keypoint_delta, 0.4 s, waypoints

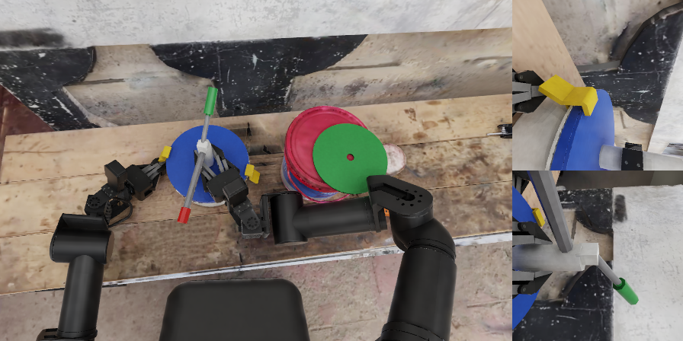R -85 724 297, -53 0 85, 85 0 53, 30. L -204 841 314, 65 27 71, 74 0 -67, 0. Camera 865, 5 94 33, 100 -5 0

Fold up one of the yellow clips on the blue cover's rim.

R500500500526499516475499484 L483453504499500501499499501
